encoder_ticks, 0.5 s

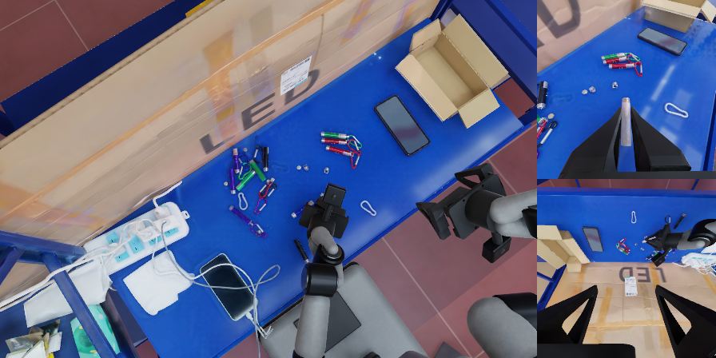R joints 53 81 115 -138 24 -68 -92, 269 -246 326, 54 1 -84, -2 100 0, 89. L joints 10 12 -44 -122 -12 52 -18, 398 -141 52, 46 -66 -59, -81 -58 1, 14. Camera 316 97 1102, 19 -13 -97, -58 -82 0
2646,2972,3357,473,2326,1276,1002,89,2157,2189,1546,658,1906,2638,1849,14

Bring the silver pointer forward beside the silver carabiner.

2646,2972,3357,473,2326,1276,1002,89,2193,2252,1479,628,1887,2595,1863,10
